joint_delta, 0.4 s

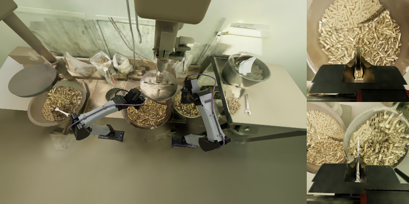R joints 25 77 98 -79 11 17, 252 -226 299, 54 5 -84, 8 -100 0, 5. L joints -45 73 65 -40 0 -3, 231 81 191, 46 -47 -75, -68 -73 4, 13. Camera -119 -14 939, 46 0 -89, 9 -99 5

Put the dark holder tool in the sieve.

R553379390567479625495 L583432473426470525487
